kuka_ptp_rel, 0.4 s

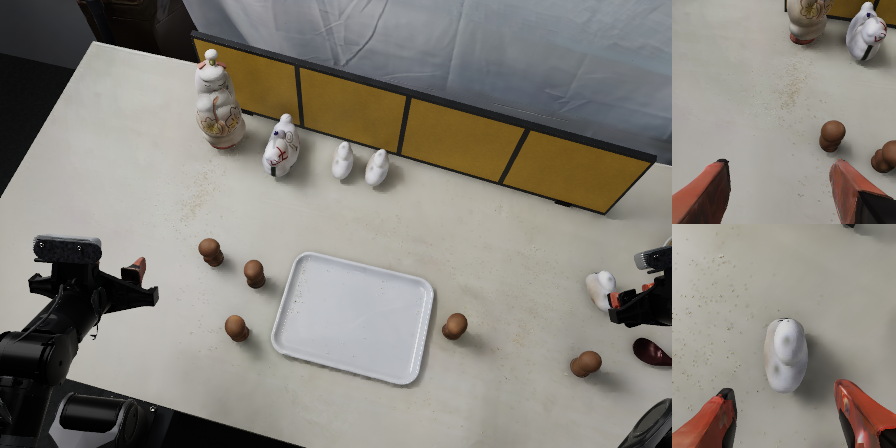R joints -32 111 -75 34 52 -81, 400 -429 109, 41 25 -88, 50 -86 -1, 61. L joints 7 35 -31 0 44 1, 199 330 228, 74 14 -66, 16 -99 -2, 57. Camera -8 -48 985, 42 11 -90, 26 -97 0

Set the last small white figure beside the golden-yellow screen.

R: PTP_REL {A1 2.49, A2 5.17, A3 1.94, A4 3.49, A5 -6.74, A6 -3.30}
R: GRIP(60.4)
L: PTP_REL {A1 0.00, A2 -0.01, A3 0.00, A4 0.00, A5 0.00, A6 -0.12}
L: GRIP(57.5)
